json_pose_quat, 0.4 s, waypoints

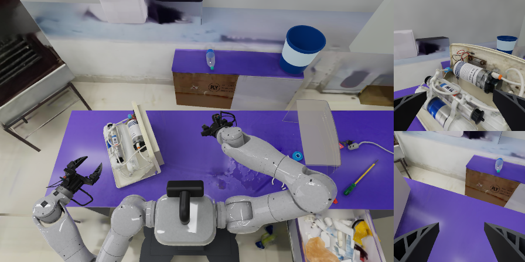R 414 -104 351, 70 29 -65, 39 -92 0, 53. L 242 444 296, 89 -38 -26, -40 -92 -1, 90. Camera -120 -36 1304, 46 0 -89, 1 -100 1
{"right": {"position": [0.414, -0.104, 0.351], "rotation": [0.084, -0.892, -0.178, -0.407], "gripper": 0.053}, "left": {"position": [0.242, 0.444, 0.296], "rotation": [0.119, 0.777, -0.166, 0.596], "gripper": 0.090}}

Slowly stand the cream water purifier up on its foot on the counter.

{"right": {"position": [0.448, 0.053, 0.338], "rotation": [0.080, -0.901, -0.178, -0.388], "gripper": 0.052}}
